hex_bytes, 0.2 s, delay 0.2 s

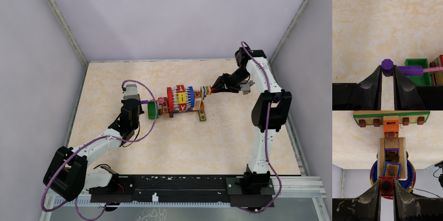R 205 802 571, -48 88 -2, 5 0 -100, 17. L -176 805 519, -7 29 96, 100 -2 8, 16. Camera 959, -3 87 50, 100 4 0

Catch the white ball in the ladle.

82A7E185080D81380CF628017F57F780D808808FE6
